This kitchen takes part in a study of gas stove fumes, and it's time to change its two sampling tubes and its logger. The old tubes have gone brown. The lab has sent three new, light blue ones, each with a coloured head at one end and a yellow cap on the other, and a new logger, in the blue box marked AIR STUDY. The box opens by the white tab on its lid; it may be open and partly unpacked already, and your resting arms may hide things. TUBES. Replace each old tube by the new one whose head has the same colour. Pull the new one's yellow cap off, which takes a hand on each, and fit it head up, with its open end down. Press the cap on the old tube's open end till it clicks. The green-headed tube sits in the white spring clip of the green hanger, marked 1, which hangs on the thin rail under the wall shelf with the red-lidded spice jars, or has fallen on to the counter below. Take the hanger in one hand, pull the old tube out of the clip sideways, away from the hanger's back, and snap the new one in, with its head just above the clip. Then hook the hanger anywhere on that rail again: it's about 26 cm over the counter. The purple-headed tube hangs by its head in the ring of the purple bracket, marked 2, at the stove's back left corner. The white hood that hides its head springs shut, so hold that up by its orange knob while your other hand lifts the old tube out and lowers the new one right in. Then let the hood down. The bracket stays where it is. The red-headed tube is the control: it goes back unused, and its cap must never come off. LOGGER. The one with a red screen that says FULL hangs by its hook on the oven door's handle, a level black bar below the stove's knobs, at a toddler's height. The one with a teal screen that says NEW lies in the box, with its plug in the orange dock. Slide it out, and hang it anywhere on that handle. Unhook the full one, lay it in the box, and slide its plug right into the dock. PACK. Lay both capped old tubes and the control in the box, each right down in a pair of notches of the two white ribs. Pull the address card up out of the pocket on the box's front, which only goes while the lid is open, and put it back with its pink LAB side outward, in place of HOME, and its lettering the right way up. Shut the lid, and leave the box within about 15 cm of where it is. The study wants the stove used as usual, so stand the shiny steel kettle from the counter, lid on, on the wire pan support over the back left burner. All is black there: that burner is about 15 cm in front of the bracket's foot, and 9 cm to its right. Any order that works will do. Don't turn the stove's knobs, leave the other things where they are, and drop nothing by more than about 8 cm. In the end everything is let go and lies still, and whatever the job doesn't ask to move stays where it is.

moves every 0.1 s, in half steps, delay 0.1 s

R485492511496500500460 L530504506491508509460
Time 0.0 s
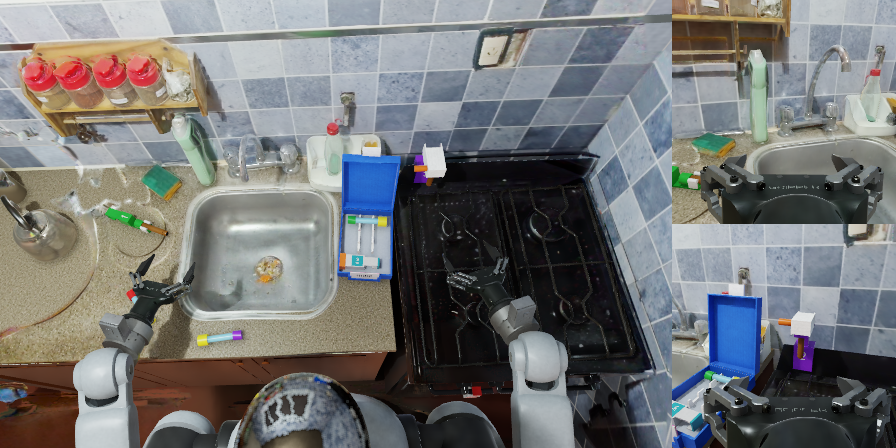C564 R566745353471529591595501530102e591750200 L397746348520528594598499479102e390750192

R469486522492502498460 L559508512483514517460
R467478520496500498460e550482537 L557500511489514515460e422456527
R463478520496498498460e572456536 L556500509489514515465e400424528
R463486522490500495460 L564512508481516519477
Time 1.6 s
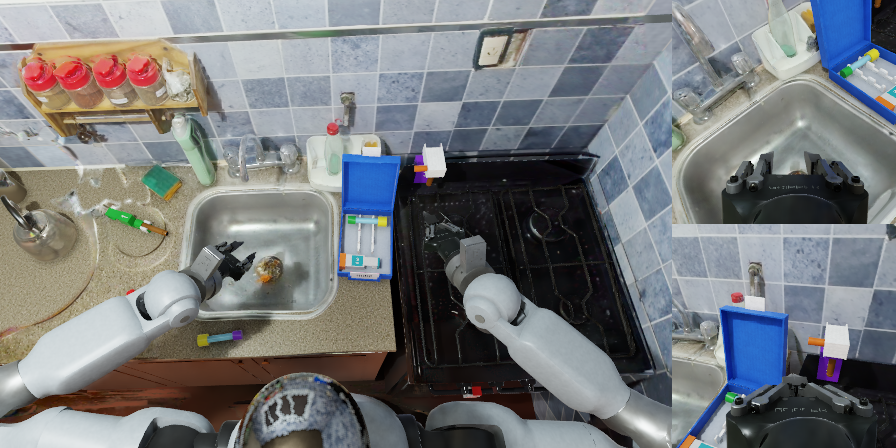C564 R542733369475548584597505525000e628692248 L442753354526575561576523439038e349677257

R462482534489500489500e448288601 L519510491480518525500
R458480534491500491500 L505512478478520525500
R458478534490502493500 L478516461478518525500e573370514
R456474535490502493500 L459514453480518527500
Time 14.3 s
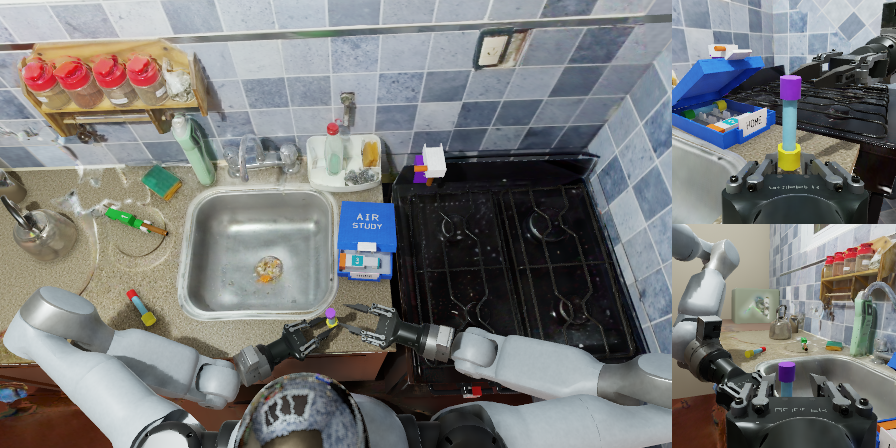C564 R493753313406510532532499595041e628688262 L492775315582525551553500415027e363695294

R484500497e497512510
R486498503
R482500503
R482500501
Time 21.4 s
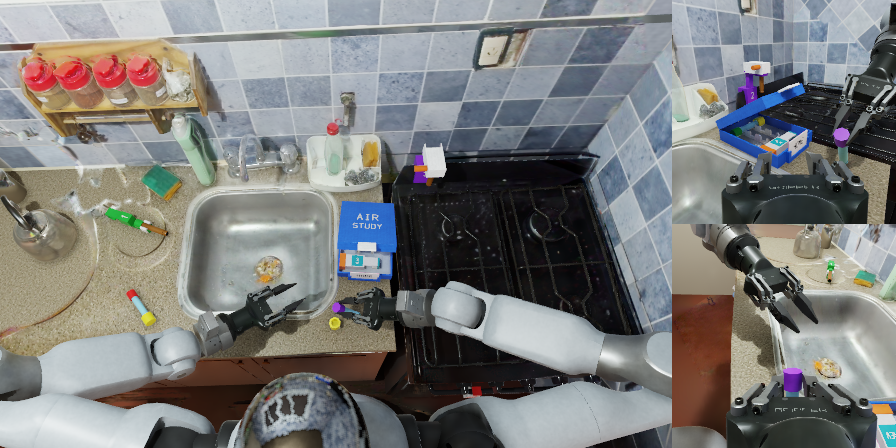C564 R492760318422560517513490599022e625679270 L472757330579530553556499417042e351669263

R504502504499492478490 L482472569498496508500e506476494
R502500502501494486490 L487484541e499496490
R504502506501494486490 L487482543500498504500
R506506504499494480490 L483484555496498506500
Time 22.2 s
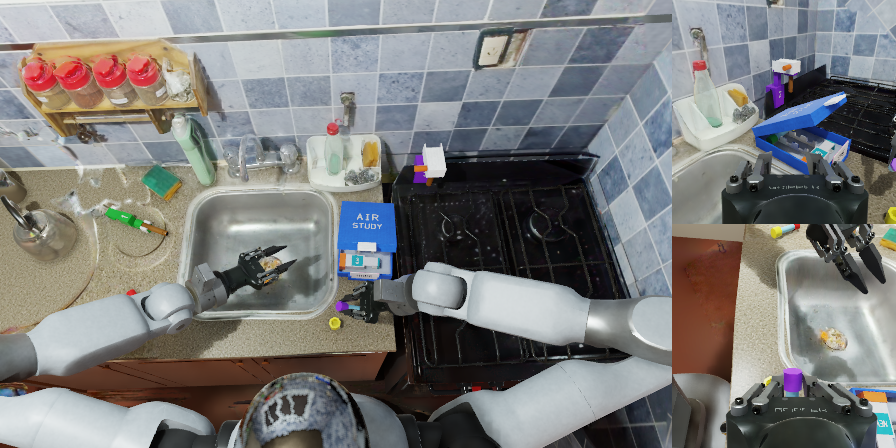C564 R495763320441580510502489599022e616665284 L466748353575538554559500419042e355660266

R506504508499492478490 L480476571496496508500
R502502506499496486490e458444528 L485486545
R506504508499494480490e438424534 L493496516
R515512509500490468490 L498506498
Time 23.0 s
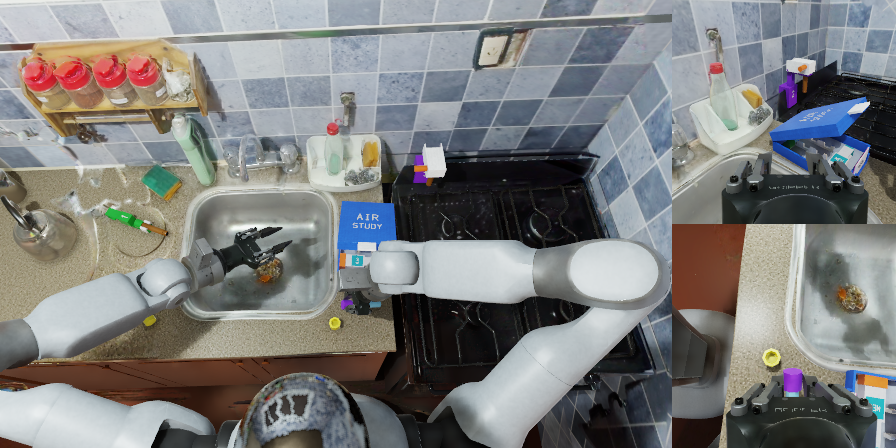C564 R498767322475597503488493599022e586641300 L464746360573541555560501420042e356659267

R515512517498490462490
R509512515498490464490e361446516
R505532512500492474490e371462516
R509548513501494482490
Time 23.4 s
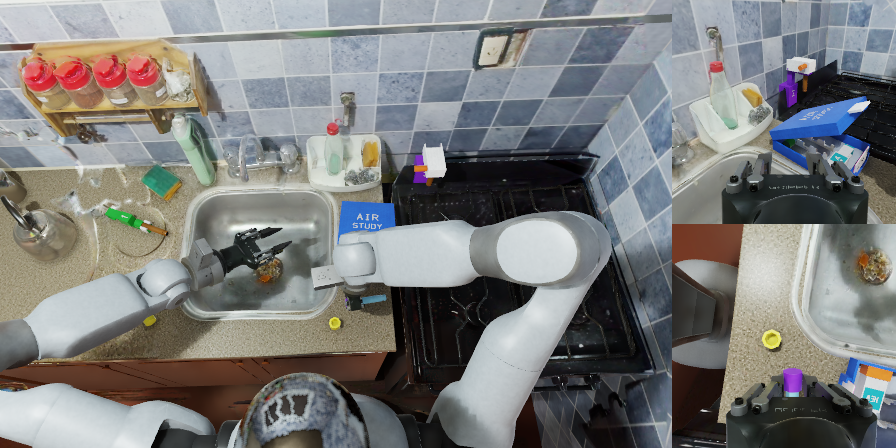C564 R500770324498600502480498598022e564632305 L463746360573541555560500420042e356659267

R510550505499498488490
R504530500500500494490e453500509
R502524500e462496502
R506524502
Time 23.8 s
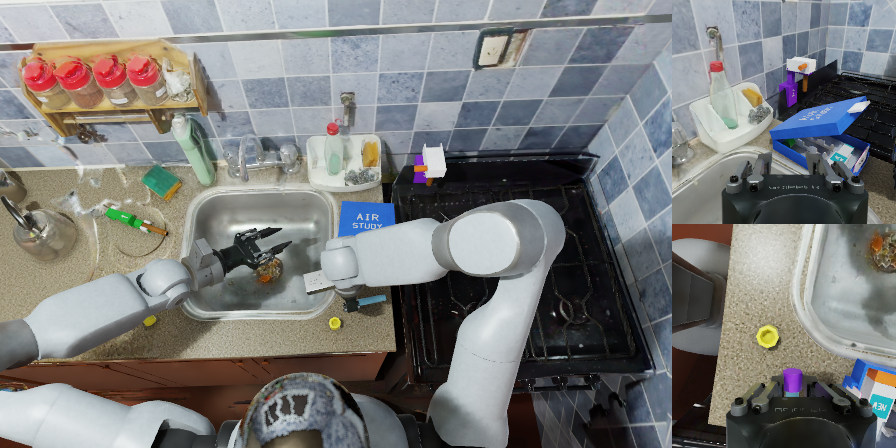C564 R501778325503600502479499598022e552633308 L463746360573541555560500420042e356659267

R504526498
R502522498
R500518498
R502516498
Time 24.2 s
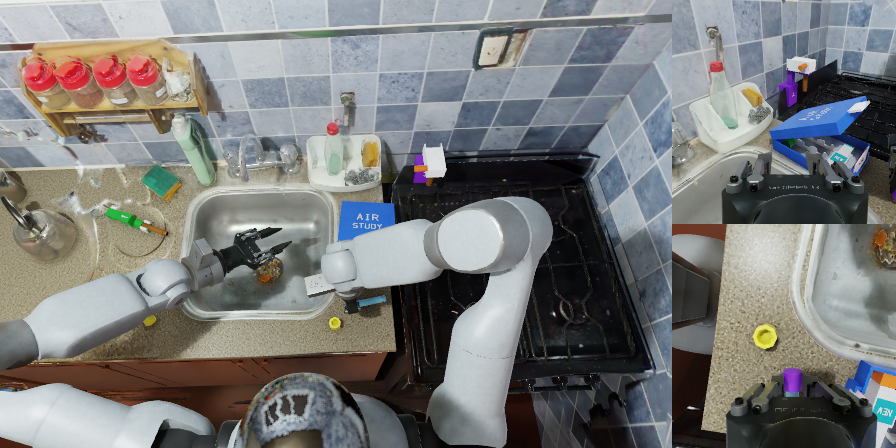C564 R501782325503600502479499598022e550634310 L463746360573541555560500420042e356659267

R500514500
R502516500
R500512500
R502506498
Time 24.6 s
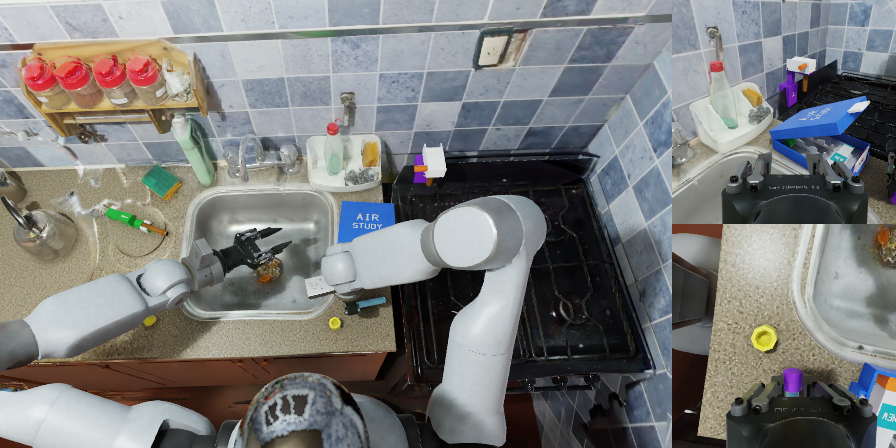C564 R501785325503600502479499598022e549636312 L463746360573541555560500420042e356659267

hold
hold
hold
R500502500498500500520
R500502500498500500520
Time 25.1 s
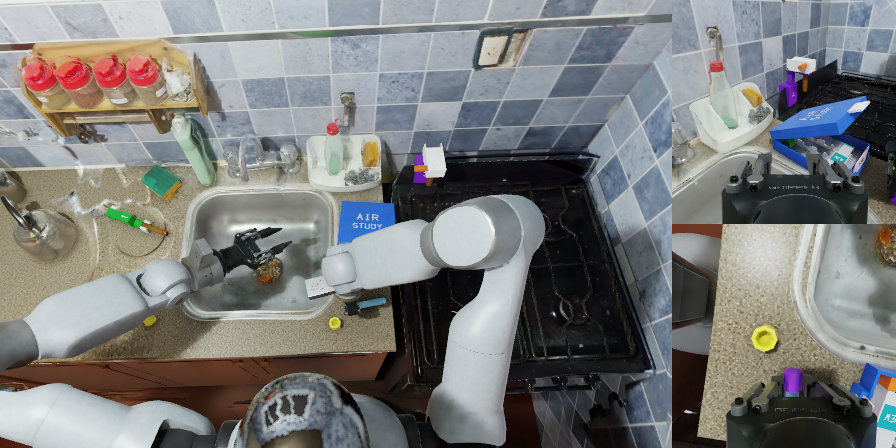C564 R501785325503600501479500598023e549636312 L463746360573541555560500420042e356659267

R500500502500500500518
R502500500500500500505
hold
hold
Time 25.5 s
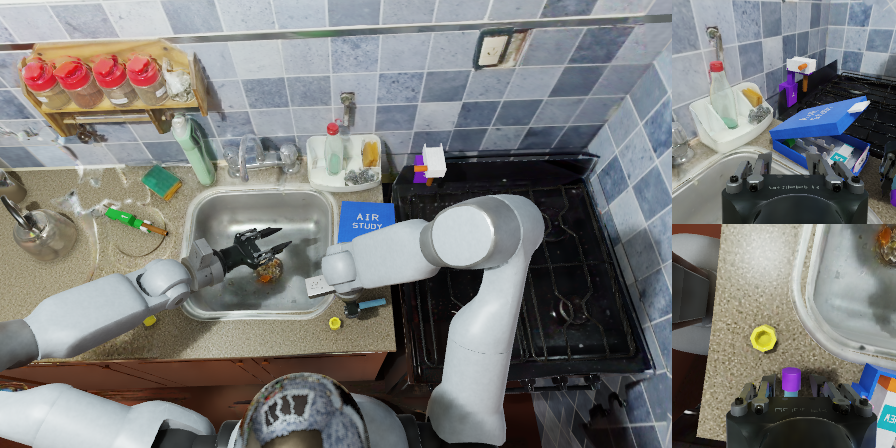C564 R501785325503600501479499598041e550635311 L463746360573541555560500420042e356659267

hold
R504470500500502502500
R508440500500502504500
R508424508502504506500
R504454504
R525472512505510514500
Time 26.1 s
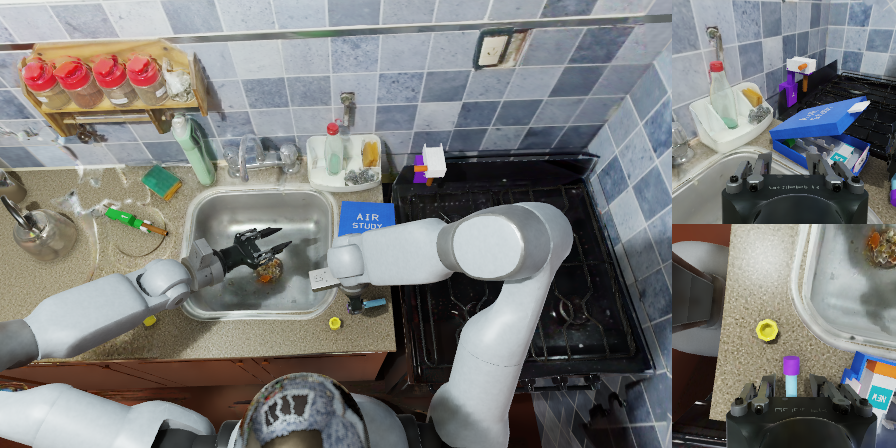C564 R503774326501600501482499598041e557630304 L463746360573541555560500420042e356659267

R551476515505516524500e597484448
R545482513503514518500e567482456
R545484511503516518500 L527494512509504509500
R555480515502520526500 L553488523517506517500
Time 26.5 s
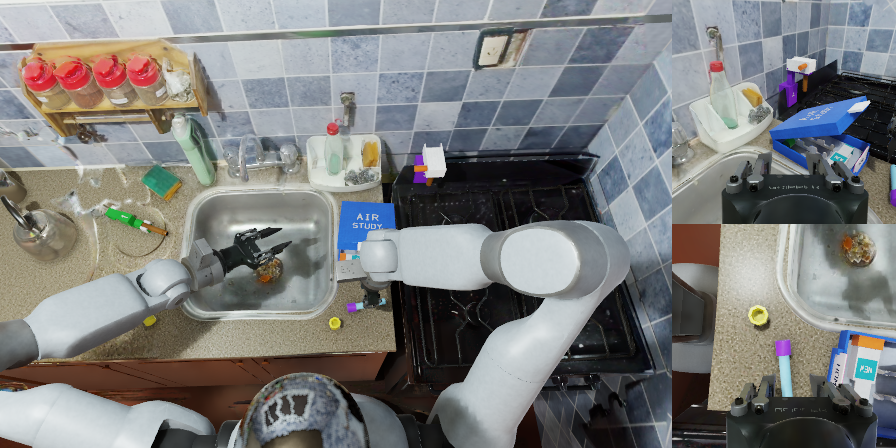C564 R512770329484599505493494600041e574628294 L466746362571542556560506420042e359657271

R545486513501516518500 L547486513513506511500
R541486511501514518500 L545490511513506511500
R551480515504518526500e594520432 L555490521517506517500
R543486513503516520500 L547488513511508511500
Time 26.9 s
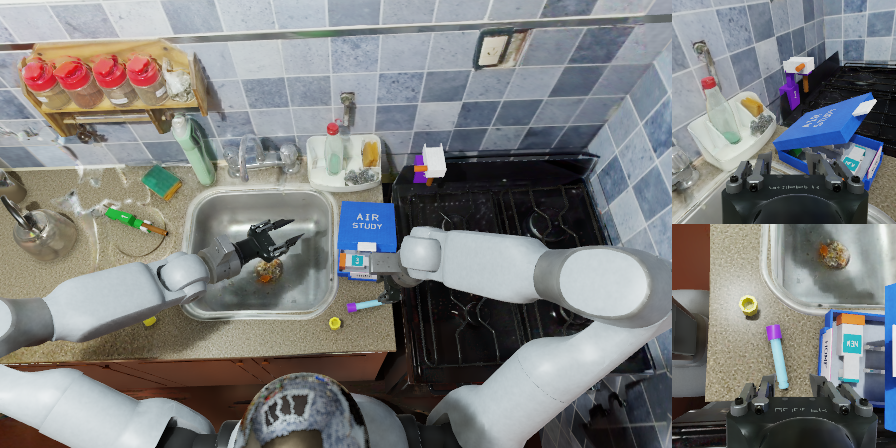C564 R521767332471595509504492600041e588630285 L474743366569543558556520419042e365652279

R543486511501516520500 L545492513511508513500e530488536
R553480515502518526500 L553490523517506517500e543484547
R543486515503516518500 L545484517513506511500
R543484519503516518500 L541492515513506513500
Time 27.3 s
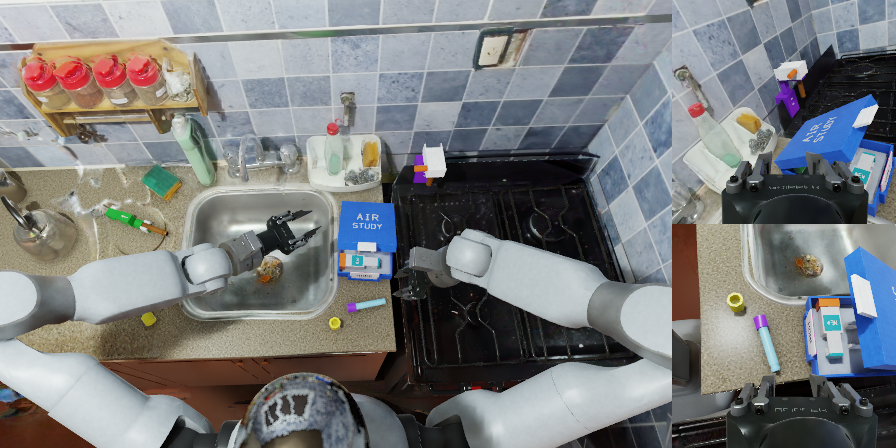C564 R530764334459590514516492598041e603636272 L483741369568544559550532419042e373647287

R553478521504520526500 L553492525517506517500
R545486519503518520500e556544439 L547488515511506511500
R543486519503516520500e548546441 L541490519513504513500
R555478521504518526500 L552490527517506517500
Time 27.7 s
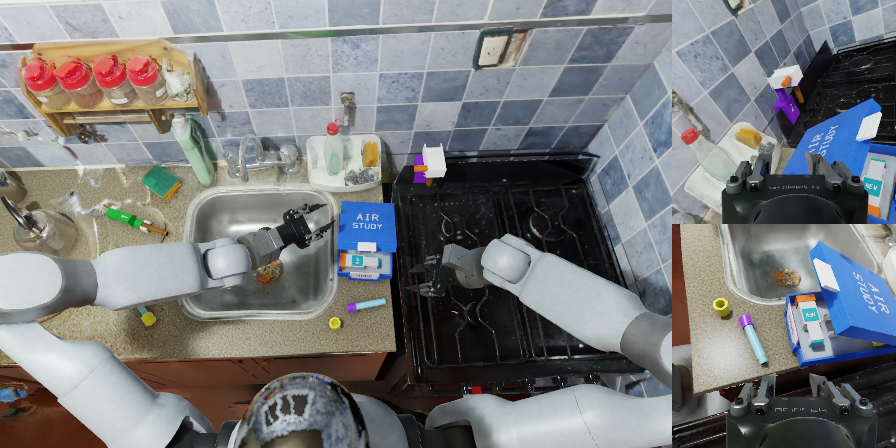C564 R537761337447583520526493596041e613643261 L491740373564545562544544422042e382644294

R547486521503516518500 L547488515513506511500e538492526
R547484523505516518500 L541490519513504513500
R553476525506520526500 L555490523517506517500
R545488521503516518500 L547486517513506511500
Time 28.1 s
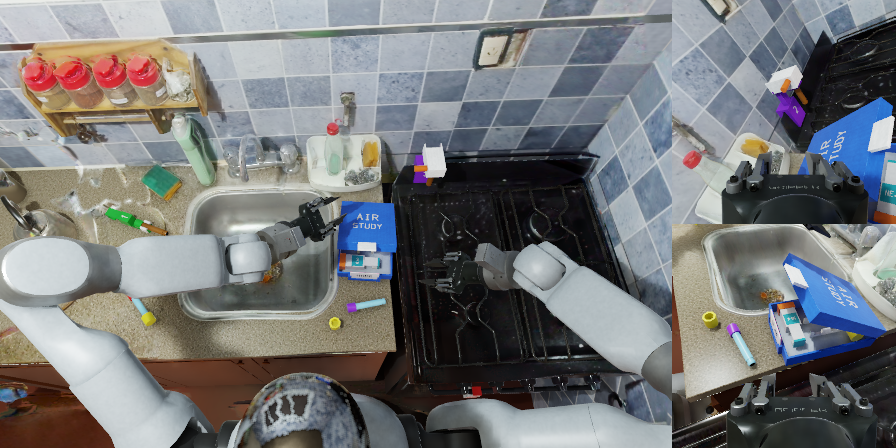C564 R548757341437571530540497592041e619651251 L503737378562545564534558426042e394640300

R538490532505516516500 L541490519513504511500
R539482548511520525500 L551490525517506517500
R536492536507514516500 L545488515511506513500
R525494544507512512500 L537488518511504511500e529502516
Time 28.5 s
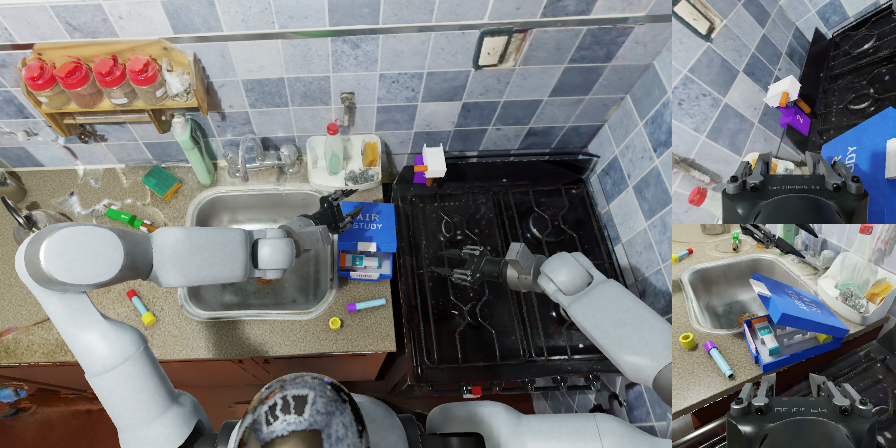C564 R554755347432562539549498587041e622656247 L510736381561545566526567430042e403638303

R520488563513516517500 L545488523515506513500e535506520
R520492559511516517500 L549486519513506511500
R516494559511514517500e522568499 L543488521513504511500
R514490571515516517500e524584499 L547488521515504513500
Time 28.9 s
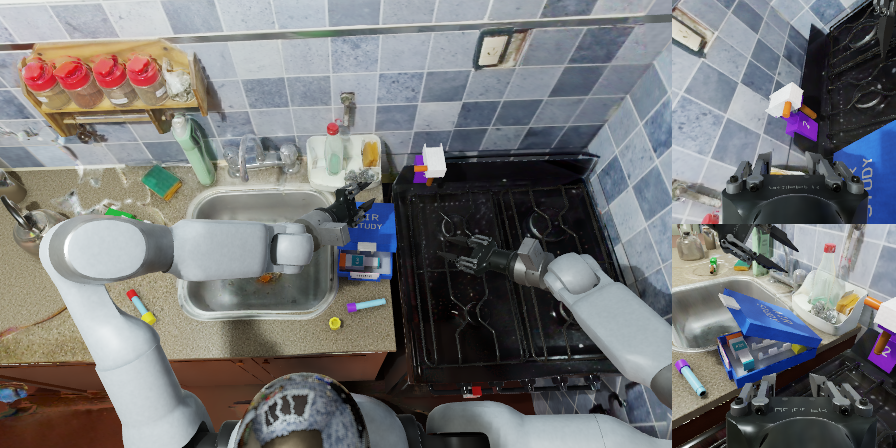C564 R557753358430551550557497582041e626667247 L517733385558544568517575436042e410638307

R514490571515516517500 L549488519513506513500e525518524
R514490571513514517500 L551492521513506513500e518530529
R515492575515516517500 L550496527513504511500
R516490573515516517500 L555498523513506511500
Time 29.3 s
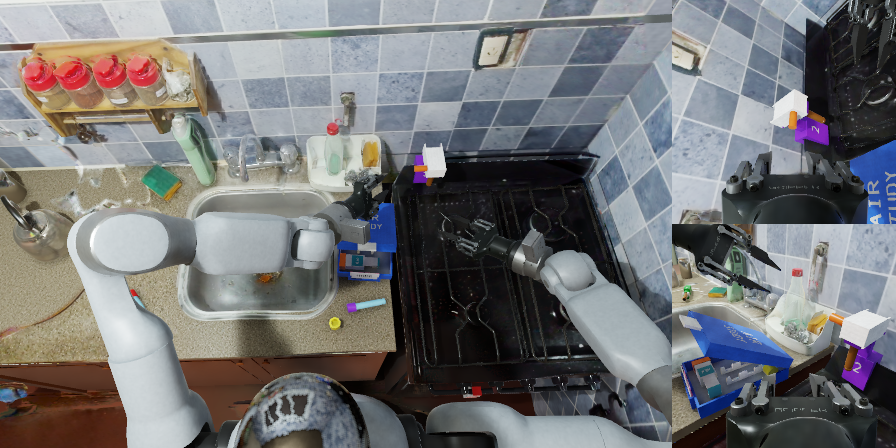C564 R559751373431537562566496575041e629687247 L527732389556543570507582444042e417641311

R514490571513516519500 L546512531509504509500e526544534
R516486573515516519500 L542526533506502504500e513564543
R514486567515516517500 L536532530
R511490545509510511500 L527516518502500500500
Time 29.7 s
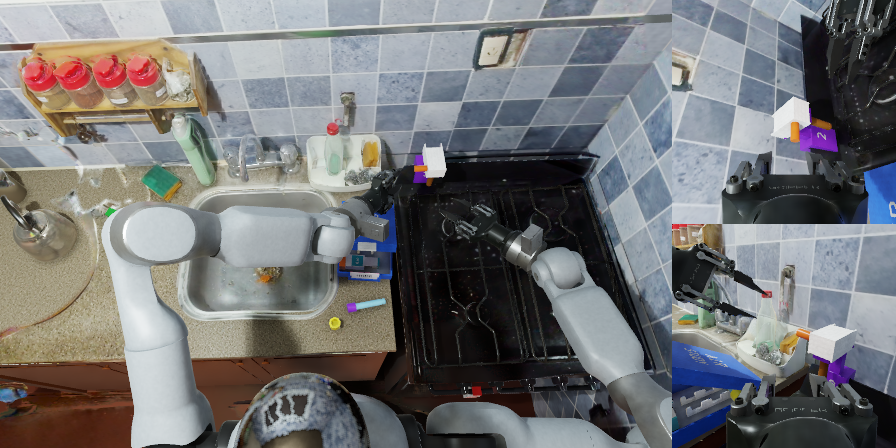C564 R562749386434522572574497568041e628709247 L535737395556542571502585448042e423648317

R508496535506508508500 L521514515
R510496535506508508500 L519518515e495546524
R506498532506508508500 L517522513e488554525
R508498529506506506500e485544509 L513518511
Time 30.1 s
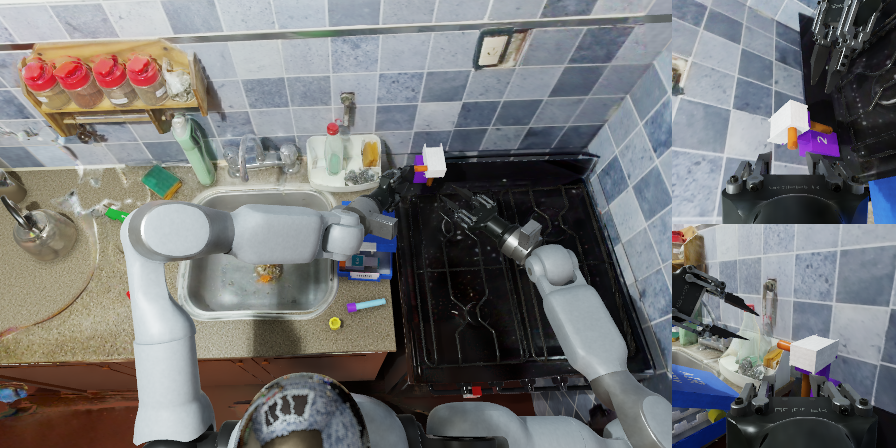C564 R563748393437516576577499564041e626720248 L538740398556542572501586449042e425654320

R507496522504506506500e486538507 L513510509
R507496520504506506500 L512510507
R505496518504504504500 L512510505e495528512
R505498516 L512510503e493532512
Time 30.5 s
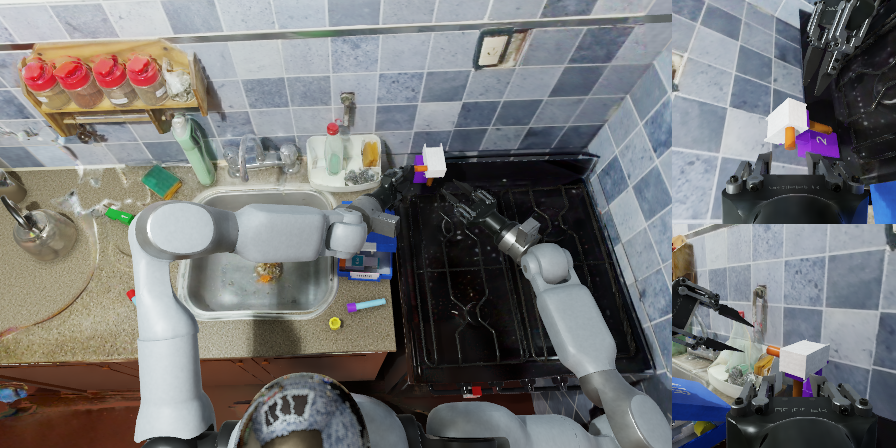C564 R563748396439511578579499562041e623726250 L540742400556542572501586449042e425659322

R505498516502504504500 L510510505
R505500514 L508506506
R502502508 L506504502
R502500504 L506502498
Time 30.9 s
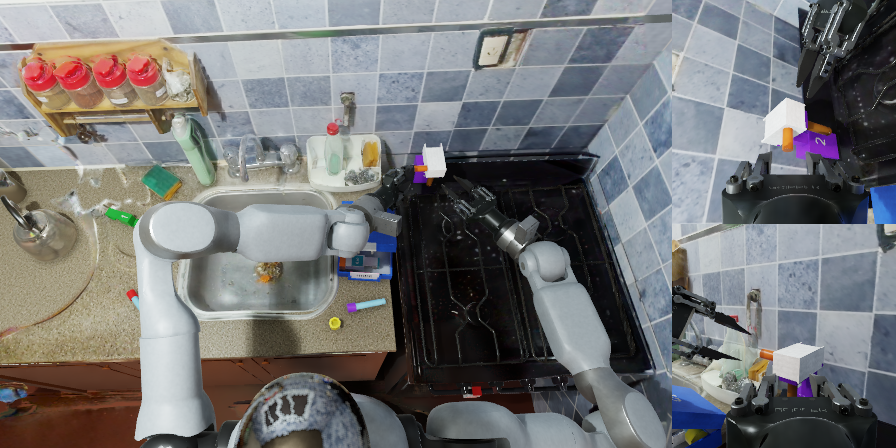C564 R564747399440509579580500560041e622728251 L541743401555542572502586449042e425662323

L506502496
L506502496
L504500498
hold
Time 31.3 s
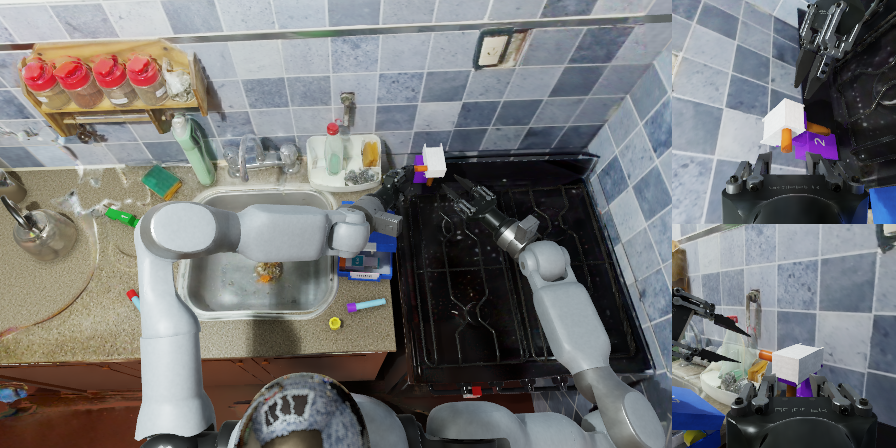C564 R564747399440509579580500560041e622728251 L541744401556542572502586449042e426662324

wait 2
L513506513
L525510522
L523510525
L517506523e507528510
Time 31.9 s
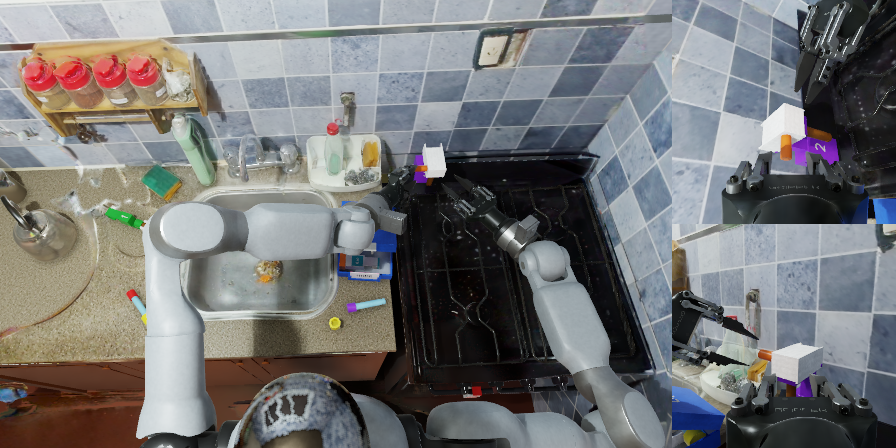C564 R564747399440510579580500560041e622729251 L545745404556542571502586448042e428665324

L507504514e496526508
L503506512
L503504514
L505506514
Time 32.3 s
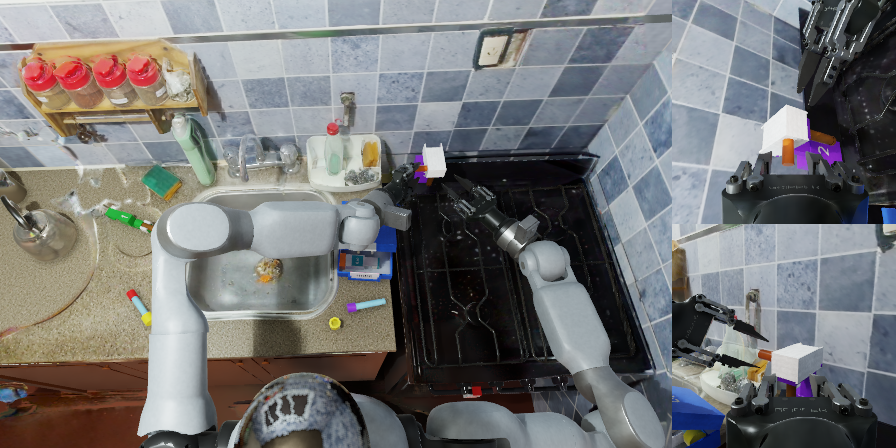C564 R564747399440510579580500560041e622729251 L547746406556542572502586449042e430669326

L507506510e500522506
L505508512e498526506
L505508514
L501504512
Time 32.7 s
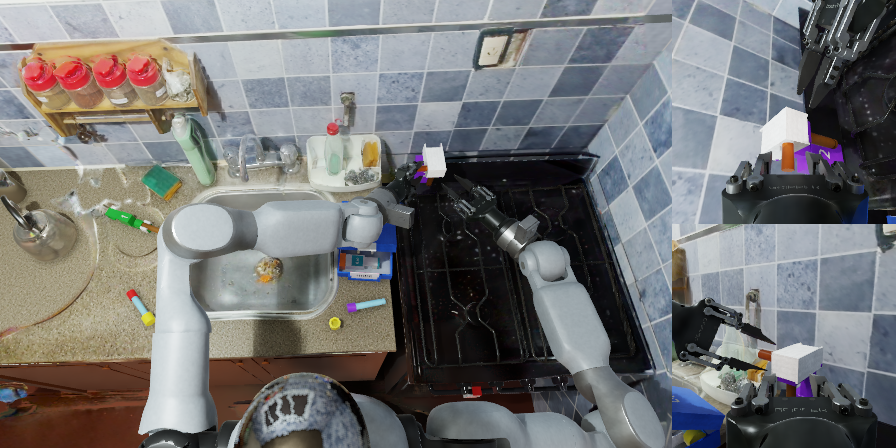C564 R564747399440510579580500560041e622729251 L549748408556542572502586449042e430671327

L500500504
hold
hold
hold
L500500500498500500460
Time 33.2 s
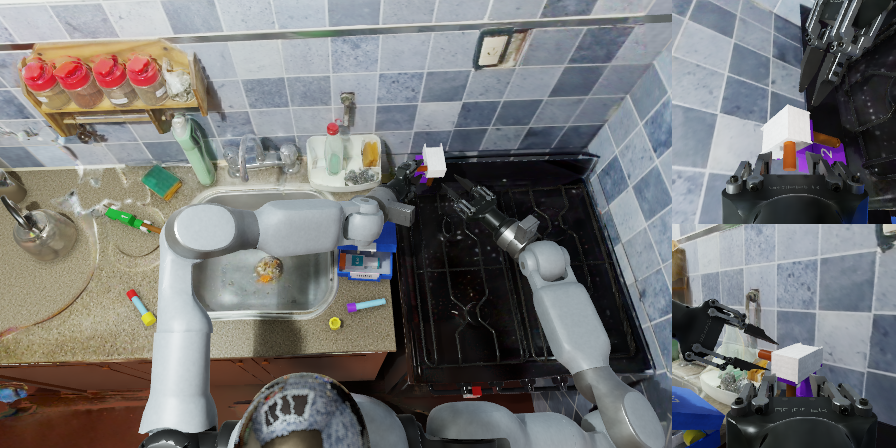C564 R564747399440510579580500560041e622729251 L549748409556542572502586449042e431672327

L500500500498500500460
L498498502500500500470
L498498502500500500485
L498498500500500500485
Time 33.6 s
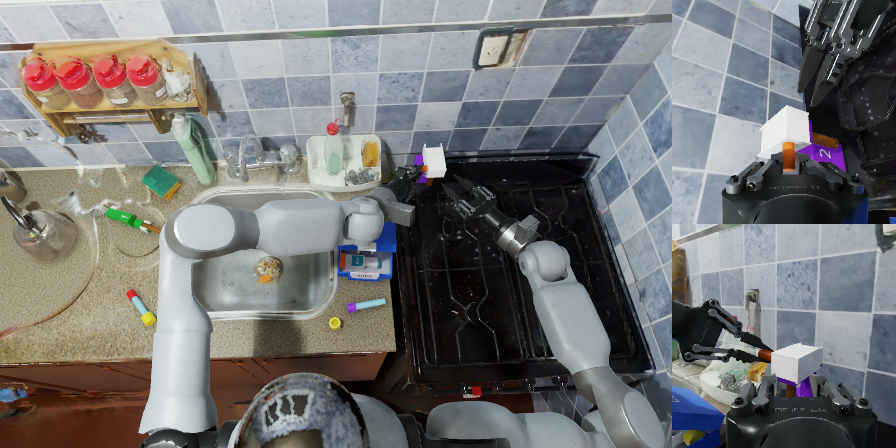C564 R564747399440510579580500560041e622729251 L549748409556542571502585448016e431671327

L498498500500500500485
L497480512
L499462524
L498450540
L497454544
L497466546e500508502
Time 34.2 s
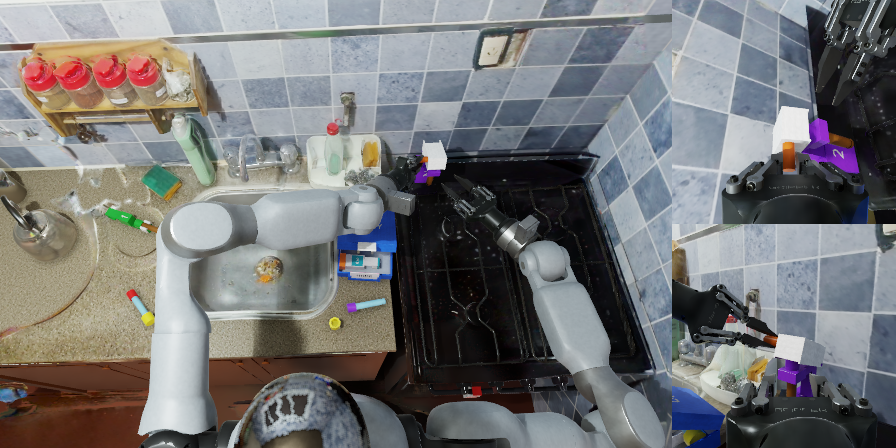C564 R564747399440510579580500560041e622729251 L549740414556543571501585447016e431669326

L495478544e498518506
L496486538
L497494522
L499498518
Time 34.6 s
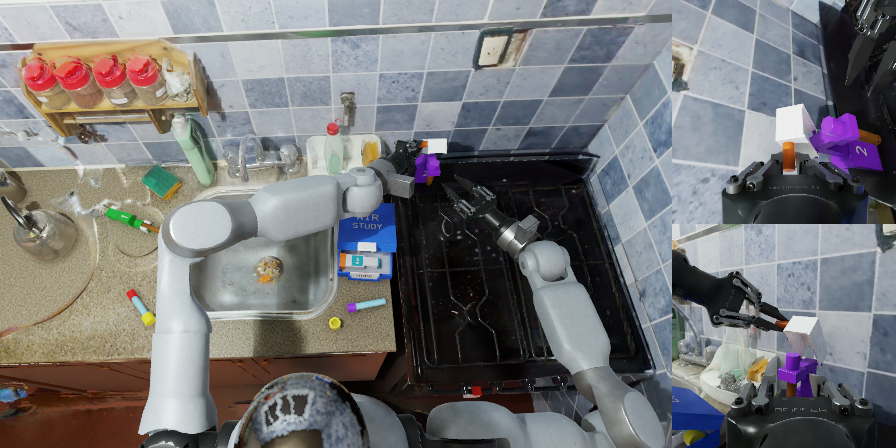C564 R564747399440510579580500560041e622729251 L548737421556542571502585448016e431671326

L499500518
L499500520e498526506
L499502518e496528506
L497504516
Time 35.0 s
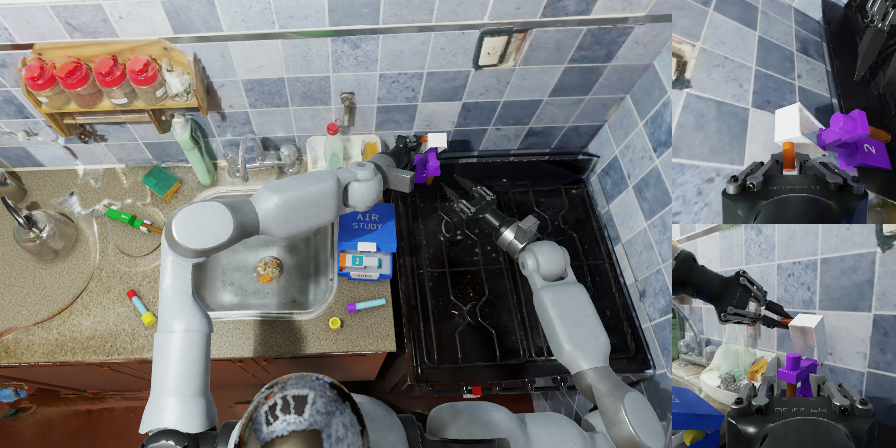C564 R564747399440510579580500560041e622729251 L548736424556542571502586448016e431672327

L499504516
L499502516
L499502510
L500504504e498514502
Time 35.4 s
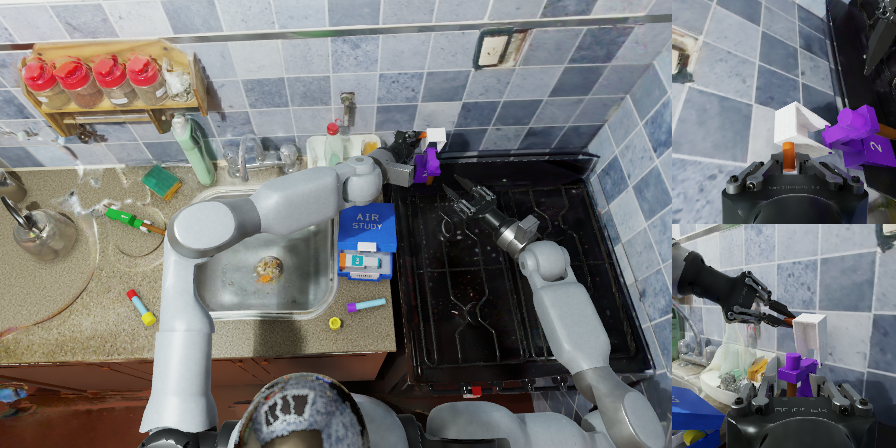C564 R564747399440510579580500560041e622729251 L548736427556542571502586448016e432674327

L500504500e496514502
hold
hold
hold
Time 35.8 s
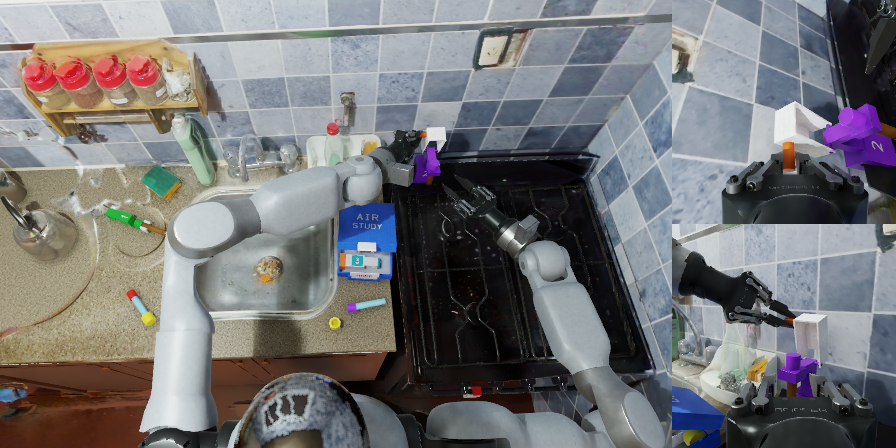C564 R564747399440510579580500560041e621730252 L548736427556542571502586448016e431675327

R489498519502500500500
R478496537
R474494538
R480494533
R489496519
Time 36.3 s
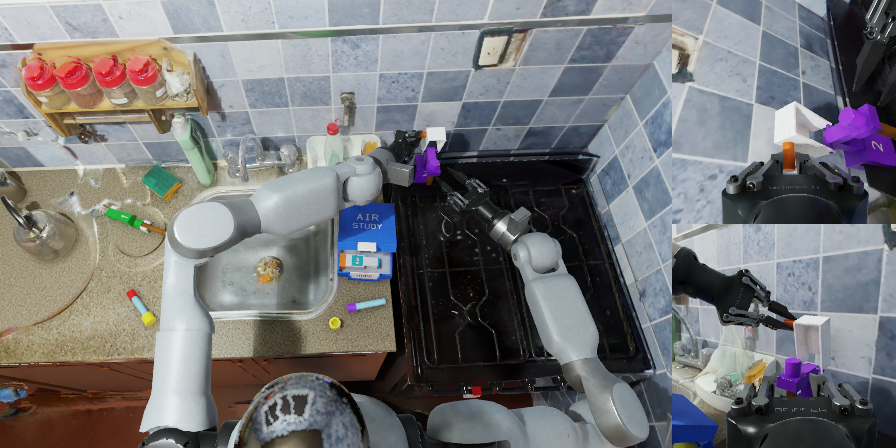C564 R559747406440509579580500560041e619734257 L548736427556542571502586448016e431676327

R491498513
R491500515
R489502515
R491500513
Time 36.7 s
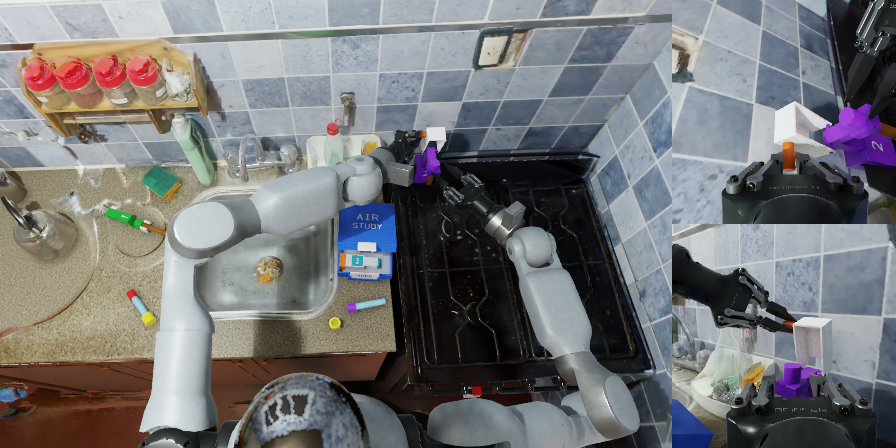C564 R558747409440509579580500560041e617736260 L548736427556542571502586448016e431676327

R491500511
R491500511
R491502511
R494500508
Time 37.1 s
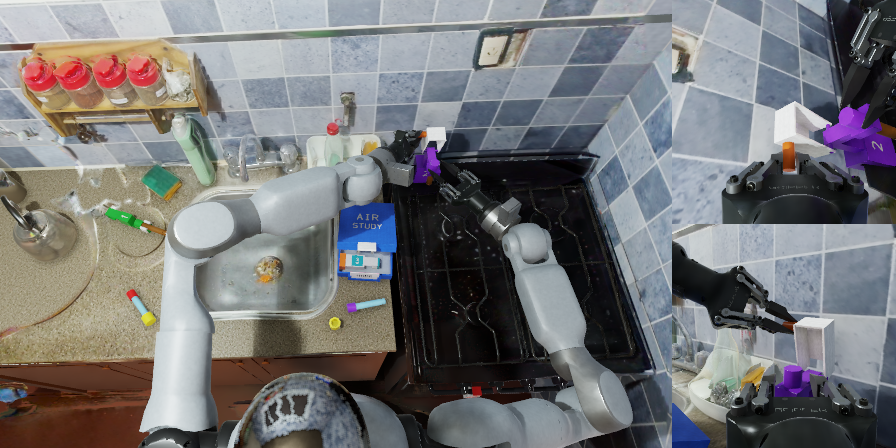C564 R556747411440509579580500560041e616737262 L548736427556542571502586448016e431676327

R498500504
hold
hold
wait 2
R500500500500500500460
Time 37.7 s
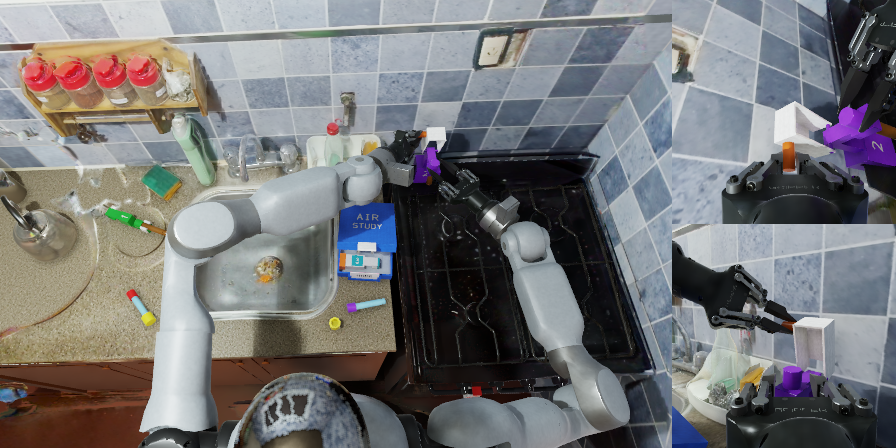C564 R556747412440509580580500560035e615738263 L548736427556542571502586448016e431676327

R500500500500500500460
R500500500500500500471
R500500500500500500478
R500500500500500500478
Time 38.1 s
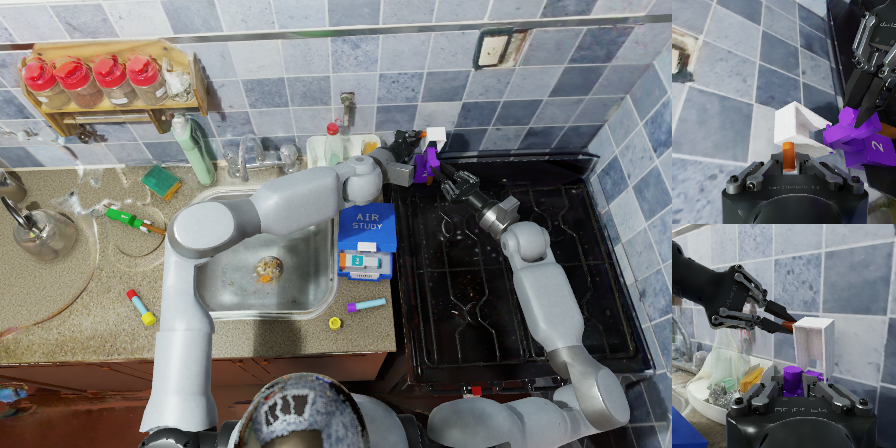C564 R556747412440510580580501560023e616736263 L548736427556542571502586448016e431676327

R500500500500500500478
R500450500
R500402500
R500364500
R498368498
R514418473
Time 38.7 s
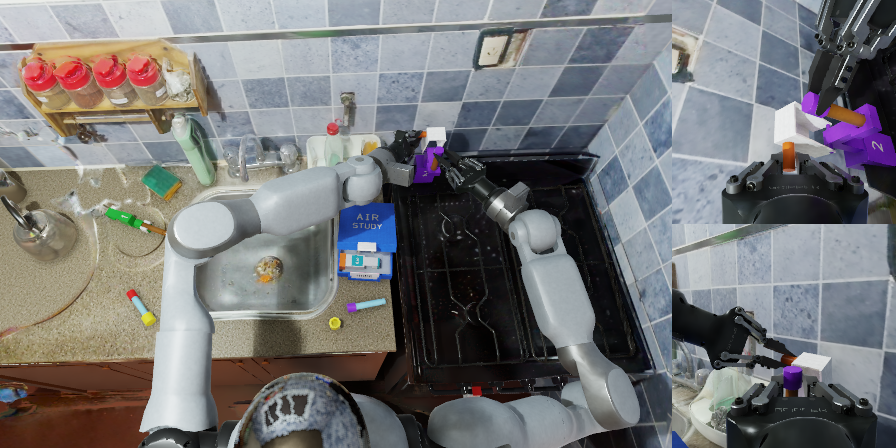C564 R556728412440510580580501560023e619732262 L548736427556542571502586448016e431676327

R529462446e525470447
R538500434500498498490e526466431
R521498455
R507506454500494498490
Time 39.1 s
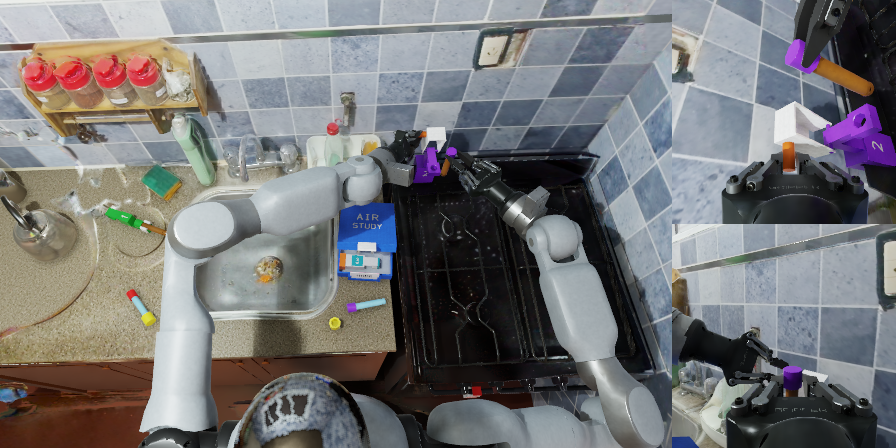C564 R562723402440509579580500561023e623725254 L548736427556542571502586448016e431676327

R492514437500488500490
R490524427500488498490
R493516451500492498490
R489518451498490498490
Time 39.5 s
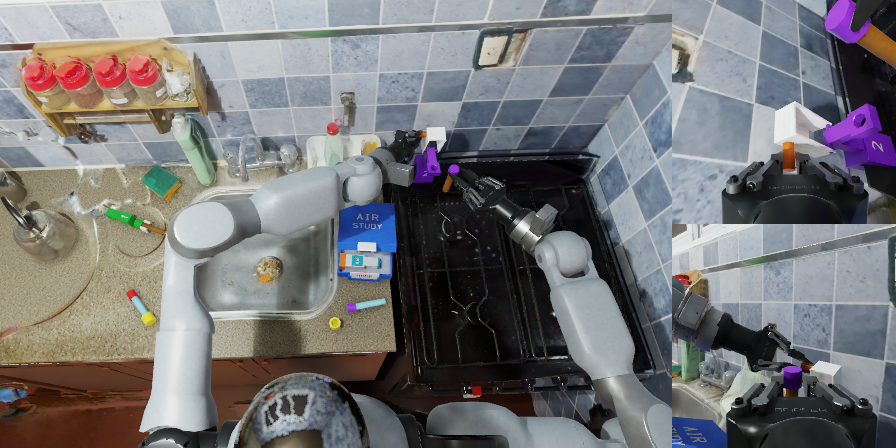C564 R560726390434509575575500566023e626718246 L548736427556542571502586448016e431676327

R488516439500488500490
R486524429498486498490
R489520451498490498490e498502470
R489516451500490500490e492522467
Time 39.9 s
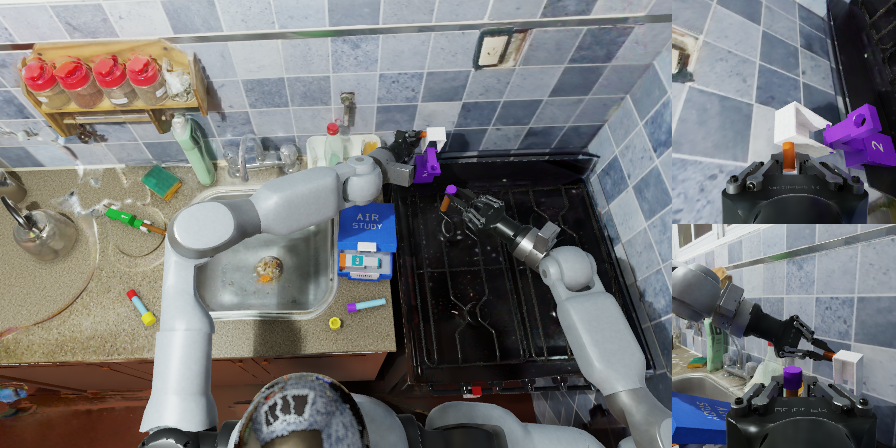C564 R558730379428509569569499572023e627714238 L548736427556542571502586448016e431676327

R488516439500488502490
R486522429500488500490
R491512453500492500490
R489512453500490502490
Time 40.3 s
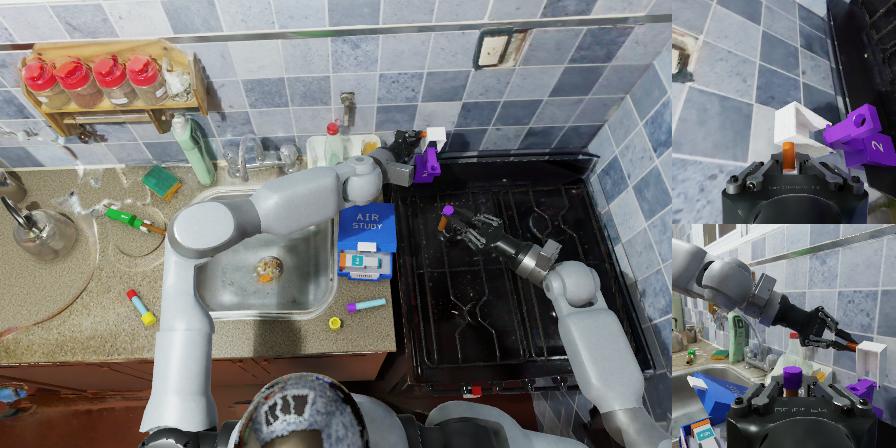C564 R556734367423509563564500577023e625719231 L548736427556542571502586448016e431676327

R486514441500488500490
R482520431500488500490
R487510453500492502490
R481510457502492502490
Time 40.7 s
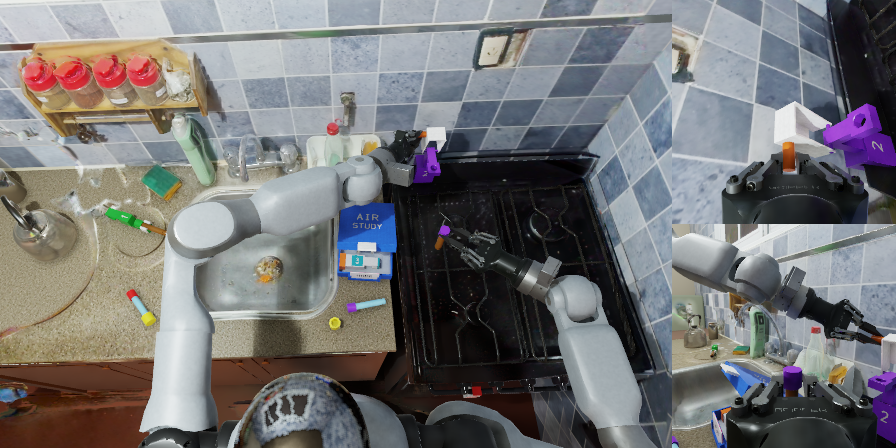C564 R553737355418509557557500582023e622723224 L548736427556542571502586448016e431676327

R469514446502488500490
R462518436500488500490
R474508458500492500490
R468508462500492502490
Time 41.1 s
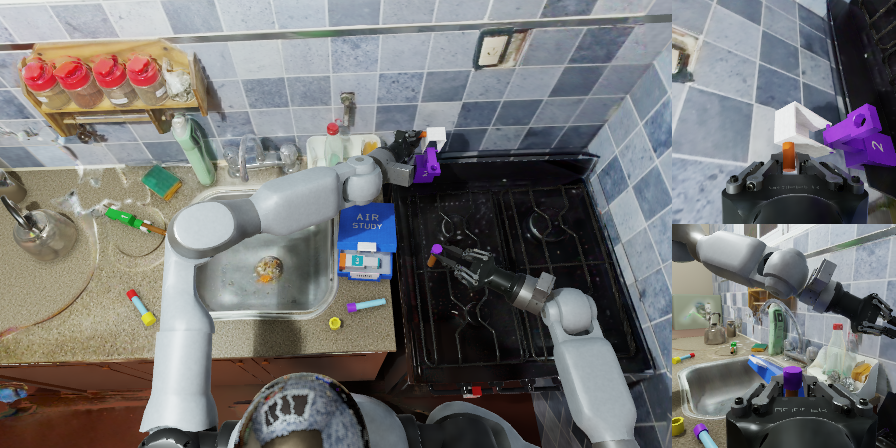C564 R548740346415509551552500586023e620725219 L548736427556542571502586448016e431676327

R457510455502492500490
R445514445500490500490
R460506462500492502490
R458504467500494500490
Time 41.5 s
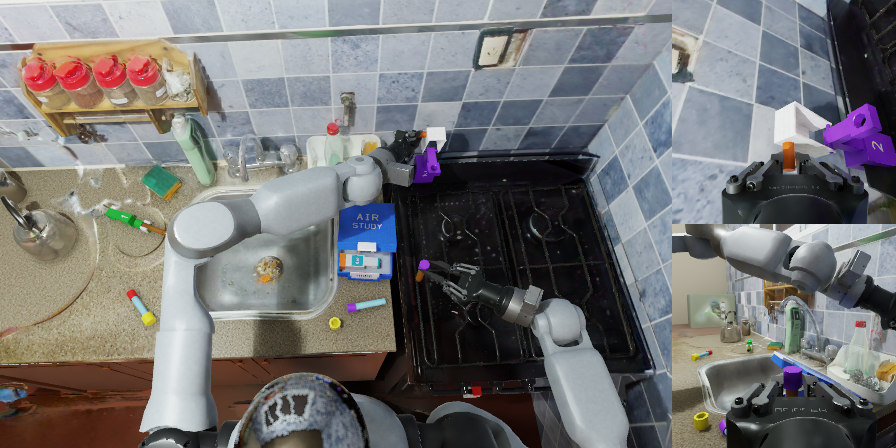C564 R540743338412509546547500588023e618725215 L548736427556542571502586448016e431676327

R446508465500494500490
R433508456500492502490
R454506469500494502490
R454504469500494500490
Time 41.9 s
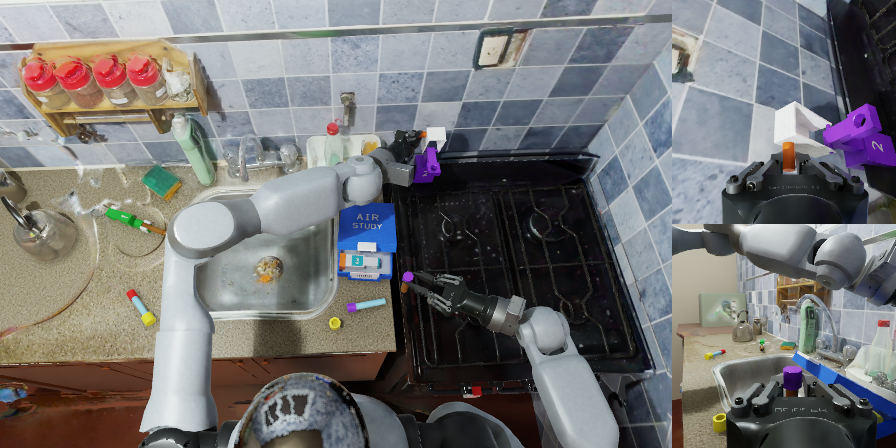C564 R529745331410509543543500590023e616726212 L548736427556542571502586448016e431676327

R444508467502494500490e491510491
R432508458500490502490e491512491
R454502471500494502490
R454502473500494500490
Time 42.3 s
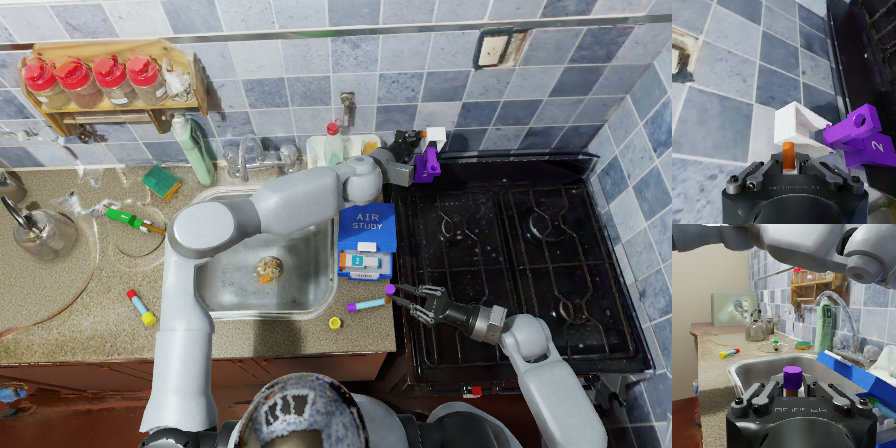C564 R520747325408509539539500592023e615727211 L548736427556542571502586448016e431676327

R444506467500494500490
R432508458500492502490
R454502469500494502490
R454502473500494502490
